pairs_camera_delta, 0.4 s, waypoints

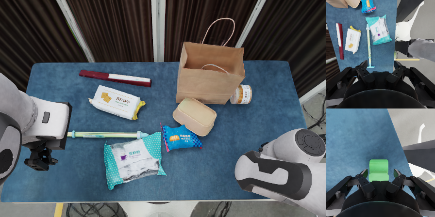R 333 211 806, -1 41 91, -44 82 -37, 82. L -269 88 561, -2 39 92, -1 92 -39, 85. Camera 869, 1 -39 -92

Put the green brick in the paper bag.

R: position x=+1 y=+2 z=+15 rotation rx=+0.7 ry=+0.1 rz=-0.1 grip=-1
